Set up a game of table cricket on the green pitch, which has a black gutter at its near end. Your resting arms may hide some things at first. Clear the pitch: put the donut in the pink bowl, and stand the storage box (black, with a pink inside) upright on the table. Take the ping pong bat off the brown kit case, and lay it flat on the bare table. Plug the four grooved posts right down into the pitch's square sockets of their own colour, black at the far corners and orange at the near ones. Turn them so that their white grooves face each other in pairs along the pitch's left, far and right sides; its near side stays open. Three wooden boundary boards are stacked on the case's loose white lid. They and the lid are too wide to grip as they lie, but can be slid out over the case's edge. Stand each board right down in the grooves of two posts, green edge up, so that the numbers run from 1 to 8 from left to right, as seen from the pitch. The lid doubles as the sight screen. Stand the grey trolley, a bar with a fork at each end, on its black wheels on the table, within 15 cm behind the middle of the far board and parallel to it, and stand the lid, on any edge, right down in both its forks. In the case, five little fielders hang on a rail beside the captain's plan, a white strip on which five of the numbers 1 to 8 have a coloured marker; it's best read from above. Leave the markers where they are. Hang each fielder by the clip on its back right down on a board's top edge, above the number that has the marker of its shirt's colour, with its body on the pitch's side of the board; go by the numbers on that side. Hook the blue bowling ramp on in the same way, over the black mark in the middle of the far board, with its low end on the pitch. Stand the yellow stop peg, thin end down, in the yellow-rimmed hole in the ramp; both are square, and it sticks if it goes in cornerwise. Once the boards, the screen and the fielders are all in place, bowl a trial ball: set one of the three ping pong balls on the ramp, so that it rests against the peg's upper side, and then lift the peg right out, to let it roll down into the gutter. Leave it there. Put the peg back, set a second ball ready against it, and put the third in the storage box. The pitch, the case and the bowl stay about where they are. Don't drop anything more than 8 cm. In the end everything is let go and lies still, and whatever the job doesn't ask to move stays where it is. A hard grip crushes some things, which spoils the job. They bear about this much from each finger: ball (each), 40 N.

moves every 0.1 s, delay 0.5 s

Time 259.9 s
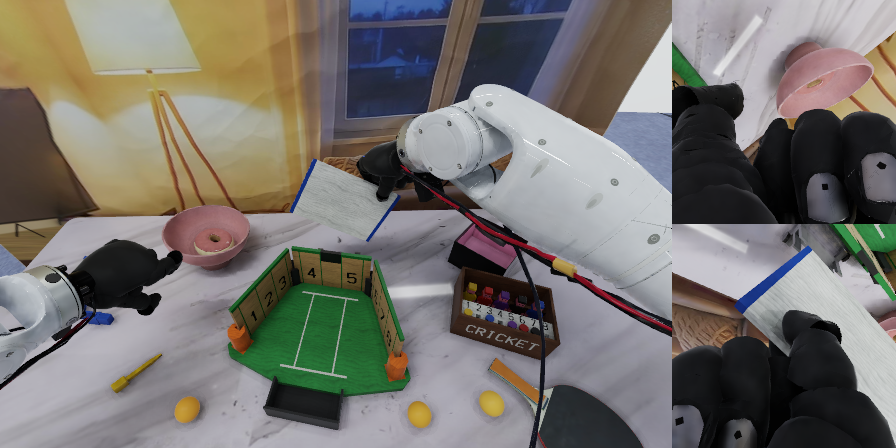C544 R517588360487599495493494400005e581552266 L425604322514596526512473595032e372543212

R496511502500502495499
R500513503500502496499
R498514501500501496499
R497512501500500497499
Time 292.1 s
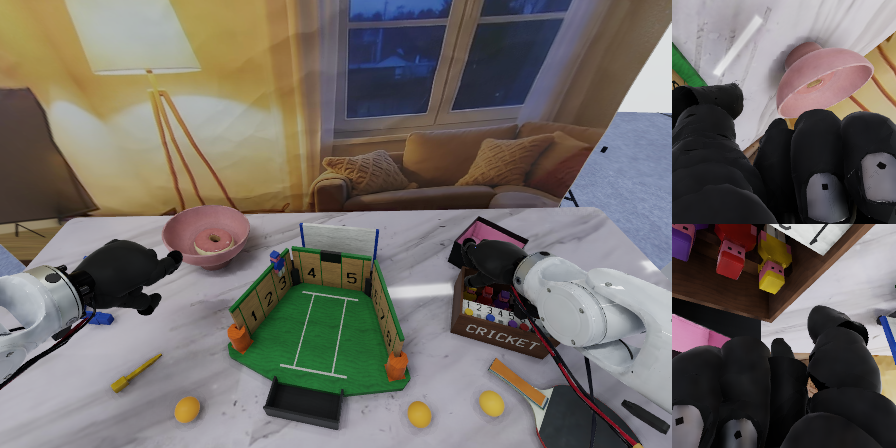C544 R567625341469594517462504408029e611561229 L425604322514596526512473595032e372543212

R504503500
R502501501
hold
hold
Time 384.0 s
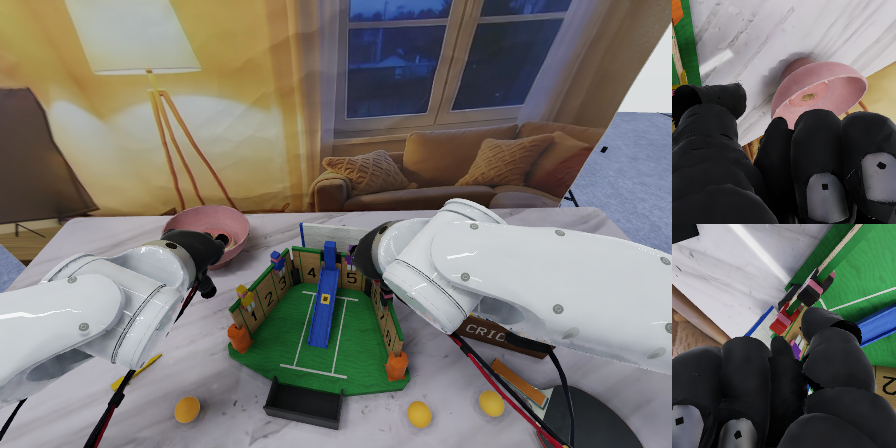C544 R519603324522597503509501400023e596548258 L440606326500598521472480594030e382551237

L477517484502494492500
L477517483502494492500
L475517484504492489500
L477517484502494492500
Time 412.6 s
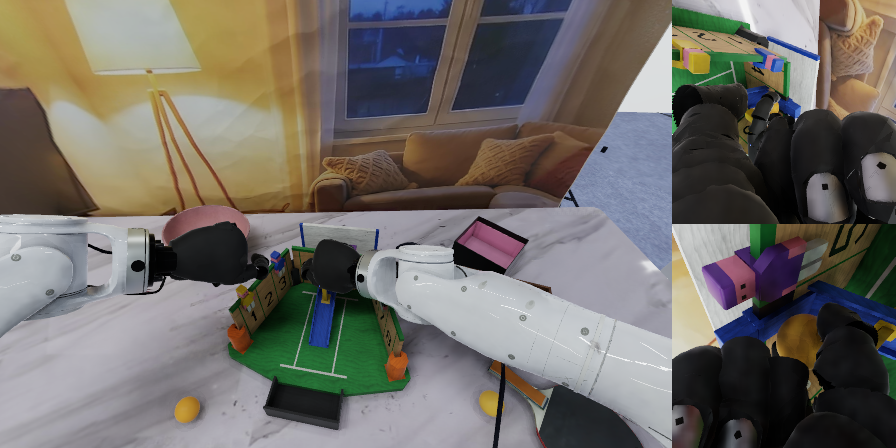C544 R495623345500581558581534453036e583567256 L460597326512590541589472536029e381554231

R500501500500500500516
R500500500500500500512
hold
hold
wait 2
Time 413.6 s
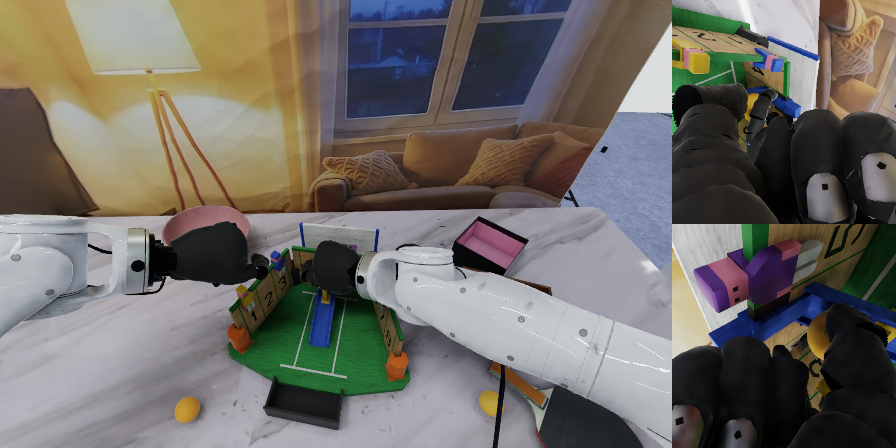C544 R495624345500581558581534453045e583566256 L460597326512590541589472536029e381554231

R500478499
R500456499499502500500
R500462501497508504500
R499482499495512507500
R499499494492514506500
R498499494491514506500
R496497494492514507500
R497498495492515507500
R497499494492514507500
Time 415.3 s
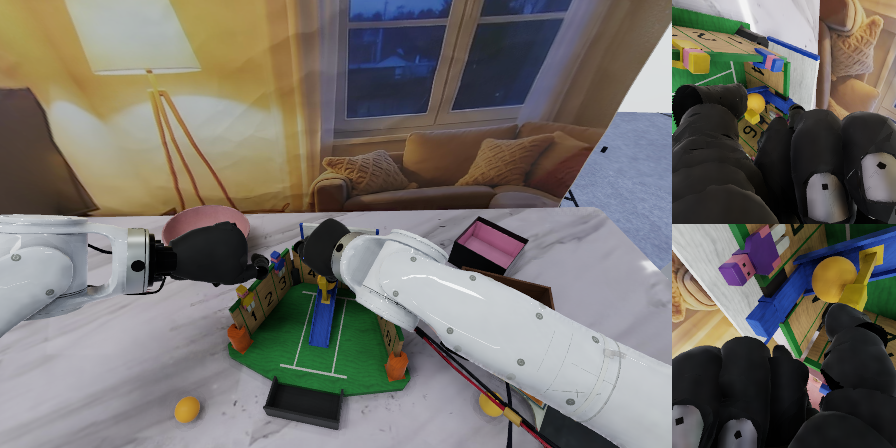C544 R494612341504595530536527411045e580573253 L460597326512590541589472536029e381554231

R498498496492515507500
R497498495492514507500
R498499495492514507500
R498503496494510505500
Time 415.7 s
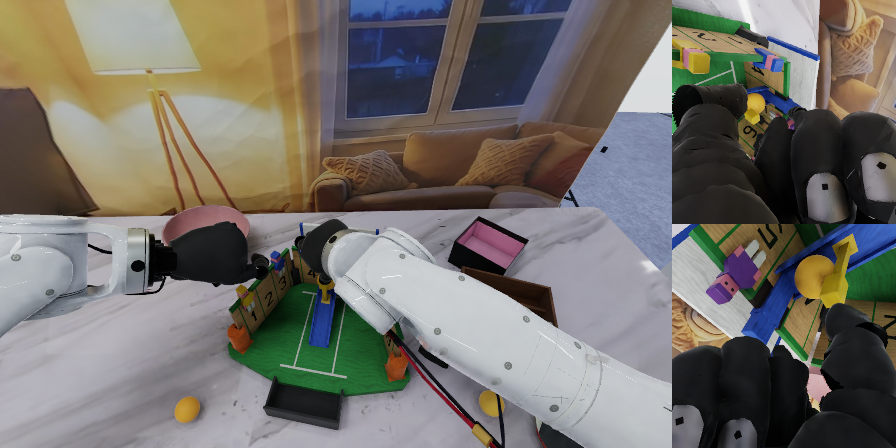C544 R494611338499598518514517402045e575576252 L460597326512590541589472536029e381554231

R499507498496505502500
R500508499497504502500
R500508499497504502500
R500508498497504502500
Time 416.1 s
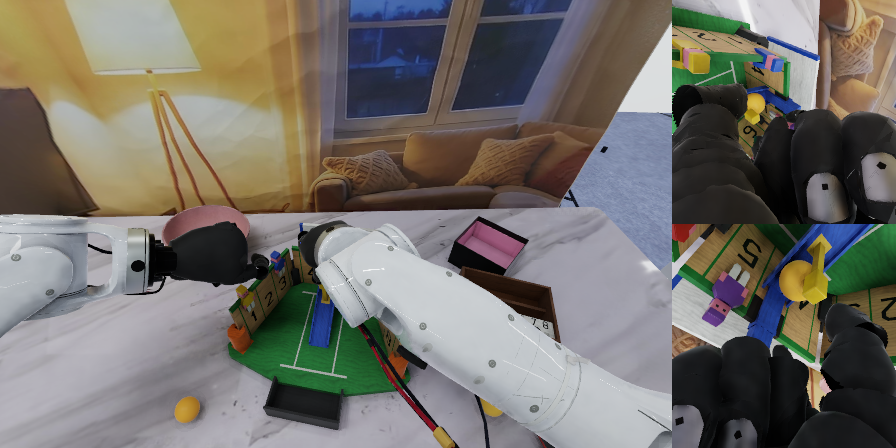C544 R493611337492599507491506401045e570578252 L460597326512590541589472536029e381554231

R500507499498504502500
R500504499
hold
hold
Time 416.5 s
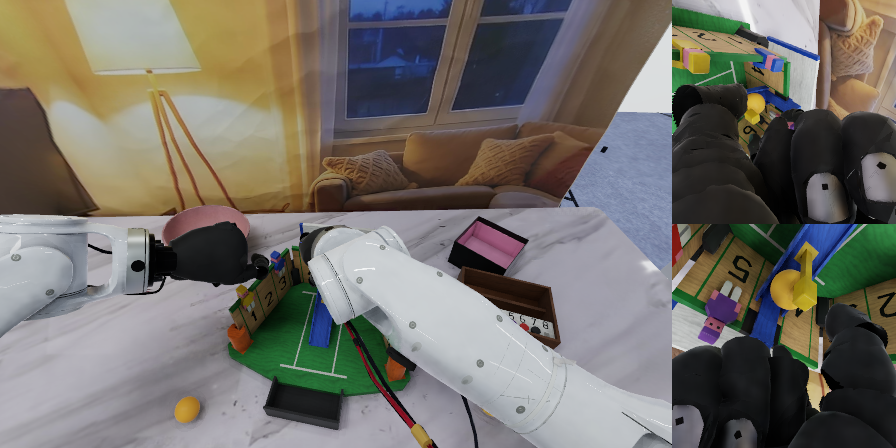C544 R493613336489599503484502401045e568579251 L460597326512590541589472536029e381554231

hold
R500505501500499499485
R499510501500499498485
R500511500500499498495
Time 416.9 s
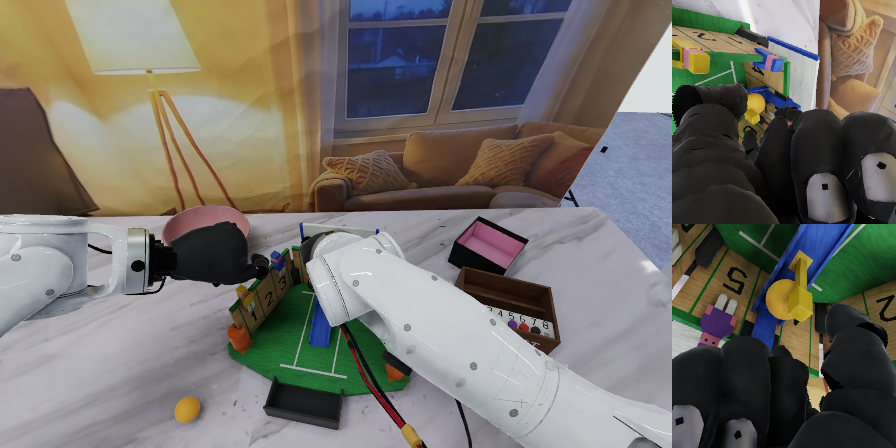C544 R493615335488599502481500402045e567580251 L460597326512590541589472536029e381554231

R499507499
R499506500
R499508500500499499500
R499509499
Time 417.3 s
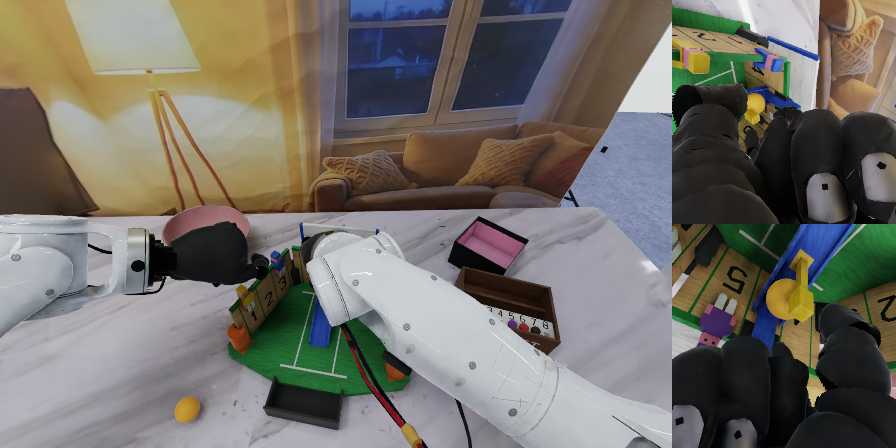C544 R493616336489599502481500402032e566580251 L460597326512590541589472536029e381554231

R499509499500499498500
R499507499
R499504499
hold
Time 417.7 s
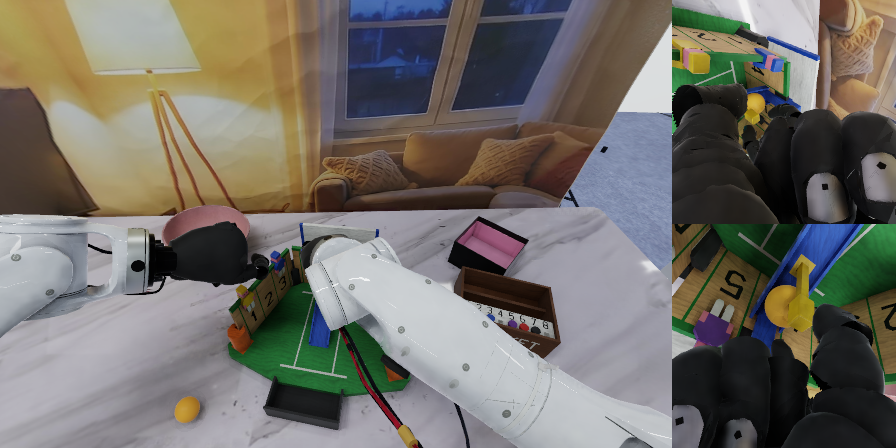C544 R492619336489599502482500402032e566581251 L460597326512590541589472536029e381554231

hold
hold
hold
R500500500500499500468
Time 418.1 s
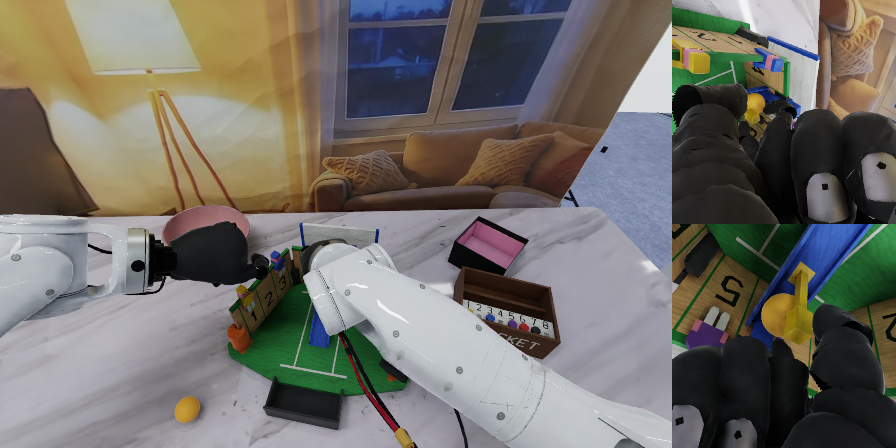C544 R492621336491600502483501402032e565581250 L460597326512590541589471536029e381554231

R500500500500499500468
R501500500500500500491
R501500500500500500491
R501500500500500500491
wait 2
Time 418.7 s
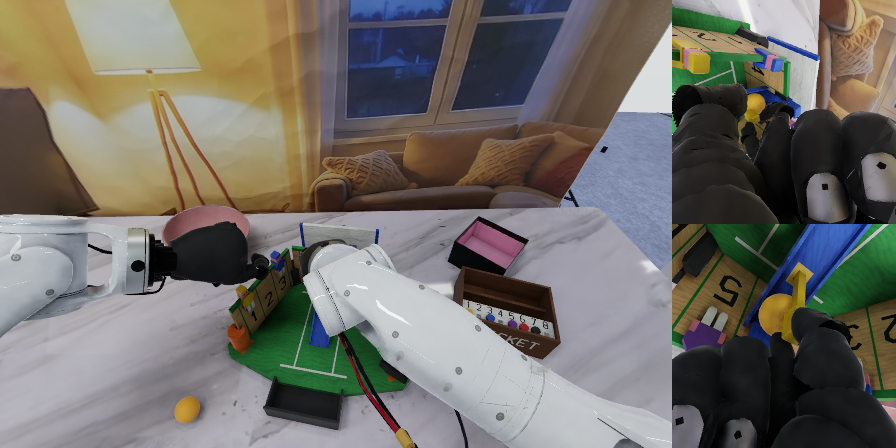C544 R492621336491600502484501401012e565581251 L460597326512590541589471536029e381554231

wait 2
R501500503495500501491
R501500507490500502491
R502500506493501501491
R501493503
R500487500
R499489501
R500494502
hold
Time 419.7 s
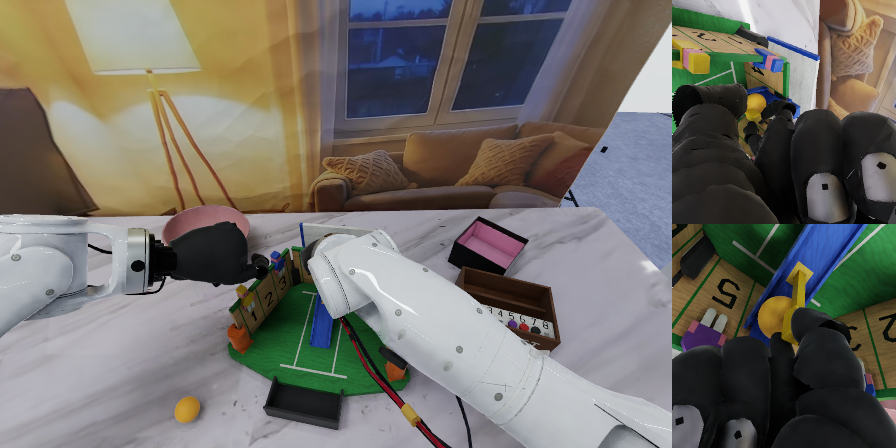C544 R492621338489599494484493402012e564579252 L460597326512590541589471536029e381554231

hold
hold
hold
hold
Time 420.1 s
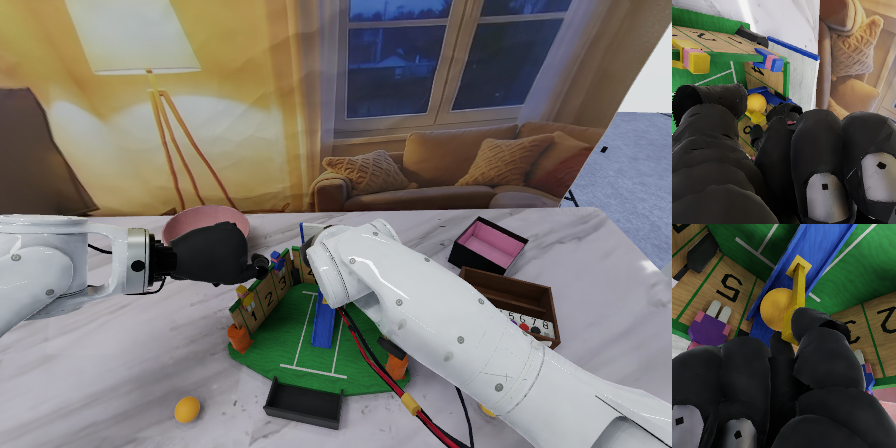C544 R492619337490599494484492402012e564578254 L460597326512590541589471536029e381554231

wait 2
R499486499502500500491
R499472498504500499491
R498464497507499499491
R498464496508499499491
R498480496504499499491
R498494498
hold
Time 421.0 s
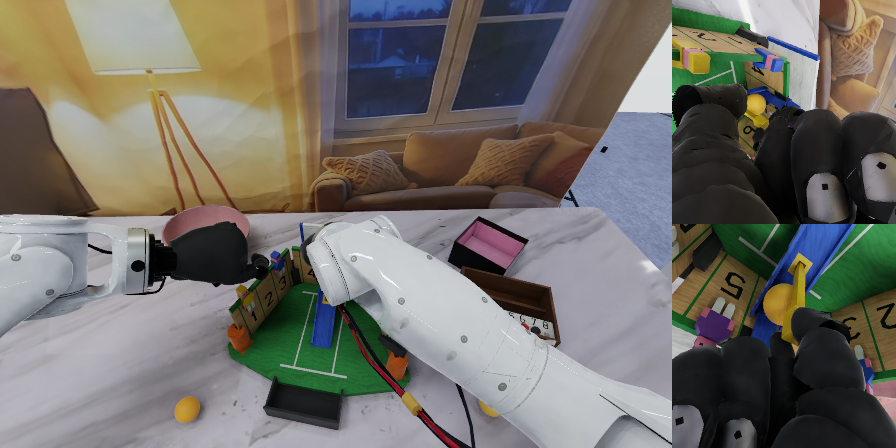C544 R493613337490599496483494402012e565578254 L460597326512590541589471536029e381554231

hold
hold
hold
hold
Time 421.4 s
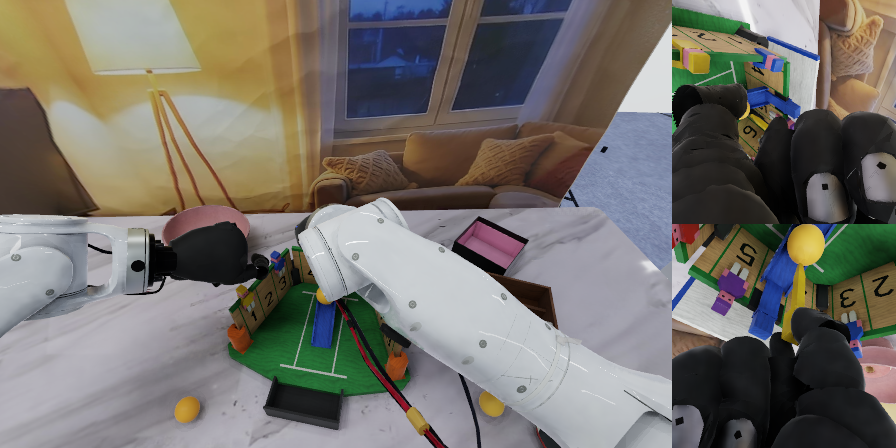C544 R492604336491600502483501401012e567576256 L460597326512590541589471536029e381554231

hold
hold
hold
R500507500500501501491
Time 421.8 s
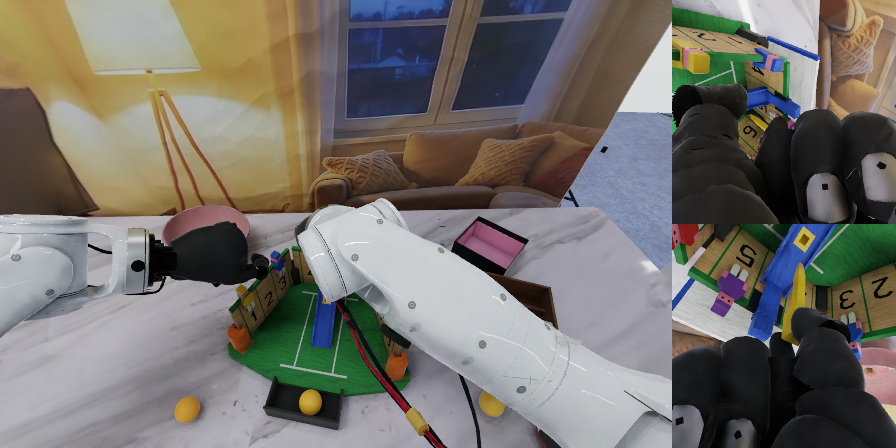C544 R492604336491600502484501401012e567576256 L460597326512590541589471536029e381554231

R501513500
R501516499499501501491
R501513499
R500511499499501502491
R500509499
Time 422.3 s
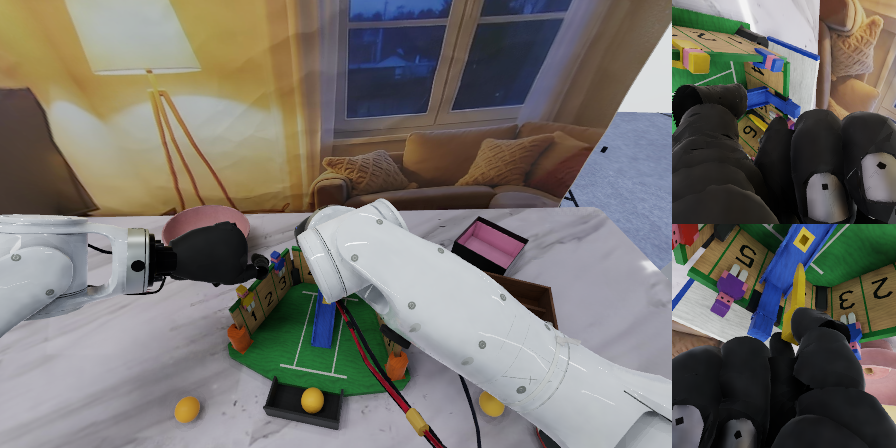C544 R492604336490600503484501401012e567576255 L460597326512590541589471536029e381554231

R500508499
R500507500
R500508500
R500506499
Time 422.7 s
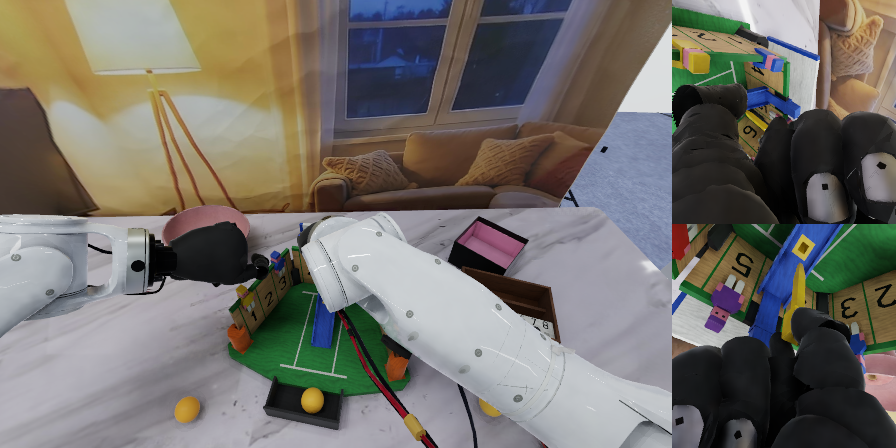C544 R492610336489599502483500402012e567578253 L460597326512590541589471536029e381554231

R499503499
hold
hold
hold
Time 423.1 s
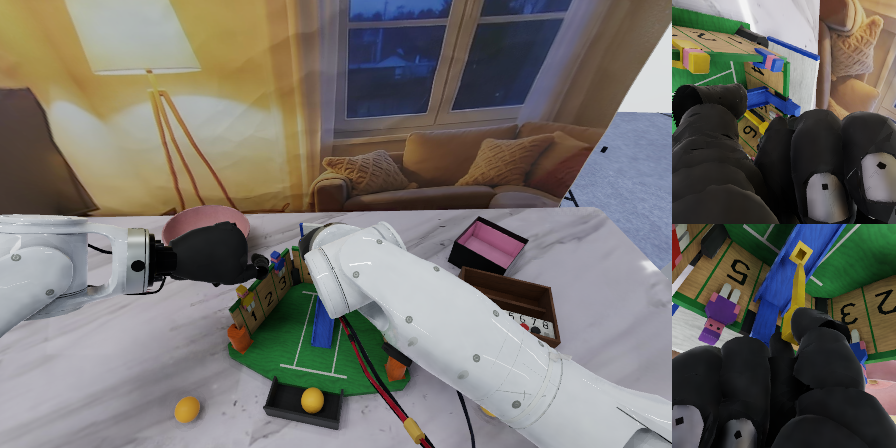C544 R493613336489599502482500402012e567579252 L460597326512590541589471536029e381554231

hold
R499503499500500501491
R499506498500499501491
R500507497
R501505499
R501502500
hold
